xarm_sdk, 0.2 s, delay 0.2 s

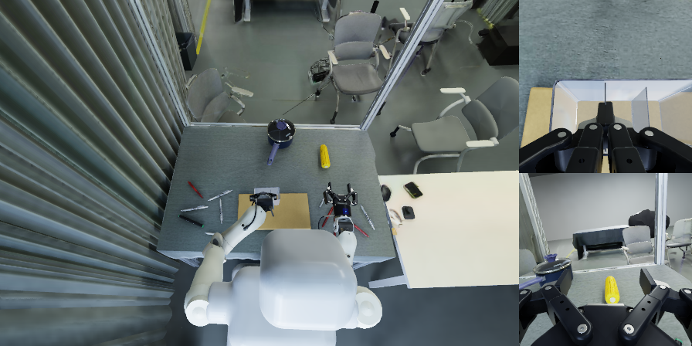R 509 -296 215, 100 -1 5, 0 -99 -12, 88. L 477 61 138, 57 3 -82, 6 -100 0, 3. Camera 2 47 1259, 47 3 -88, 3 -100 -2
right.set_servo_cartesian([508.5, -296.2, 215.2, -67.9, -82.5, -112.6])
right.set_gripper_position(850)
left.set_servo_cartesian([477.2, 61.0, 137.9, 179.9, -35.0, 3.7])
left.set_gripper_position(25)

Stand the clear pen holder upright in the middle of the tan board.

left.set_servo_cartesian([450.3, 37.3, 132.8, 179.9, -35.0, 1.4])
left.set_gripper_position(0)
